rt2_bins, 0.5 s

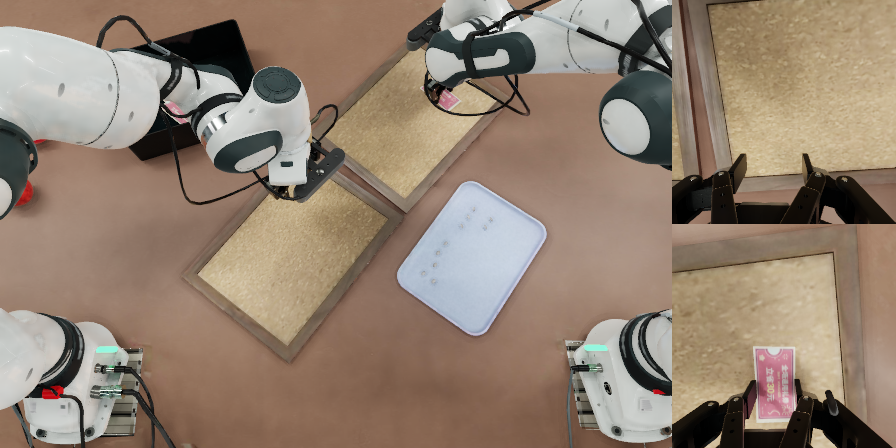R 607 -229 16, 0 0 -100, 67 -74 0, 46. L 353 110 65, 0 1 -100, -74 68 1, 65. Camera -91 12 1038, 34 1 -94, 0 -100 -1

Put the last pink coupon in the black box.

0 129 129 144 128 128 128 238 128 128 128 128 128 128 69
